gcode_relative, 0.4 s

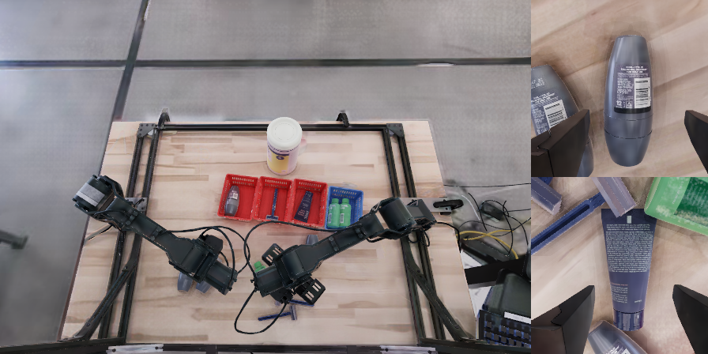R -176 -61 56, 1 0 -100, 68 74 1, 53. L -167 185 68, 0 1 -100, -41 -91 -1, 63. Camera -302 3 1050, 41 1 -91, 0 -100 -1

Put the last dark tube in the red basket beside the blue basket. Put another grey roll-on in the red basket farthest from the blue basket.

T1 G91 G1 X-0.2 Y-1.5 Z-18.9 A0.0 B0.0 C-0.7 S53.1
T2 G91 G1 X2.5 Y3.5 Z-14.5 A-0.4 B-0.1 C-1.4 S63.1
